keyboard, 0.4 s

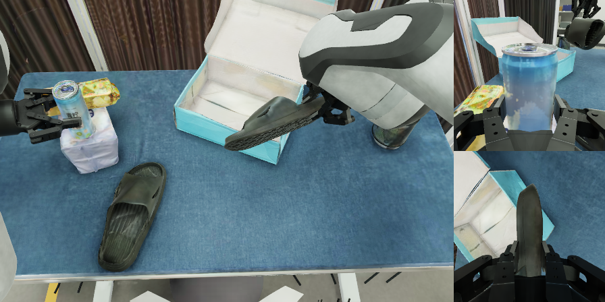R 176 601 483, -31 91 27, 40 38 -83, 25. L -341 654 512, 90 26 34, 35 2 -94, 54. Camera 821, 0 85 53, 100 0 0

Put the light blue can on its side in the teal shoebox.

R> d20 f3 s37 i9 q7 j4 x25 L> r1 x41
